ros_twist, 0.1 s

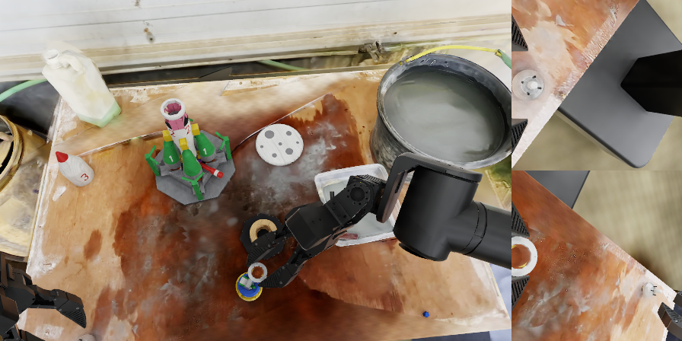R 258 -21 119, -32 63 -71, 88 47 2, 35. L 178 347 67, -38 -31 -87, -64 77 0, 62. Camera 155 -5 761, 44 -3 -90, -7 -100 0

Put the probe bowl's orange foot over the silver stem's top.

right_twist: {linear: {x: -0.020, y: 0.033, z: -0.001}, angular: {x: 0.00, y: 0.00, z: 0.00}}
right_gripper: {position: 0.000}
left_twist: {linear: {x: 0.000, y: 0.000, z: 0.000}, angular: {x: 0.00, y: 0.00, z: 0.00}}
left_gripper: {position: 0.062}
